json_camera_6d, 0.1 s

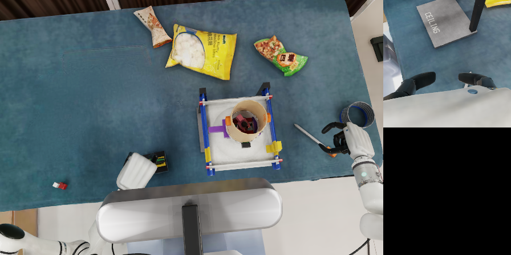R 394 34 987, -67 -3 74, 31 -92 25, 33, tips 1 98 121, -13 127 147, -18 69 92, -34 75 80, -50 77 69. L -140 106 1004, 12 -18 98, 63 -75 -21, 29, tips -1 97 119, 17 124 146, 21 69 88, 37 74 78, 53 78 69. Camera 1119, 0 -23 -97
{"right": {"position": [0.394, 0.034, 0.987], "rotation": [-0.673, -0.393, -0.626, 0.307, -0.919, 0.248], "gripper": 0.033, "thumb": [0.001, 0.098, 0.121], "index": [-0.013, 0.127, 0.147], "middle": [-0.018, 0.069, 0.092], "ring": [-0.034, 0.075, 0.080], "little": [-0.050, 0.077, 0.069]}, "left": {"position": [-0.140, 0.106, 1.004], "rotation": [-0.766, -0.642, -0.024, 0.632, -0.746, -0.210], "gripper": 0.029, "thumb": [-0.001, 0.097, 0.119], "index": [0.017, 0.124, 0.146], "middle": [0.021, 0.069, 0.088], "ring": [0.037, 0.074, 0.078], "little": [0.053, 0.078, 0.069]}}

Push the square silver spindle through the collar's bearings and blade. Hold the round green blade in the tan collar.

{"right": {"position": [0.411, 0.045, 1.005], "rotation": [-0.649, -0.435, -0.624, 0.370, -0.897, 0.241], "gripper": 0.030, "thumb": [0.001, 0.098, 0.122], "index": [-0.013, 0.128, 0.147], "middle": [-0.018, 0.069, 0.092], "ring": [-0.034, 0.075, 0.080], "little": [-0.050, 0.077, 0.069]}, "left": {"position": [-0.142, 0.104, 1.004], "rotation": [-0.797, -0.603, 0.034, 0.585, -0.785, -0.203], "gripper": 0.028, "thumb": [-0.001, 0.097, 0.119], "index": [0.017, 0.124, 0.146], "middle": [0.020, 0.069, 0.088], "ring": [0.037, 0.074, 0.078], "little": [0.053, 0.078, 0.069]}}
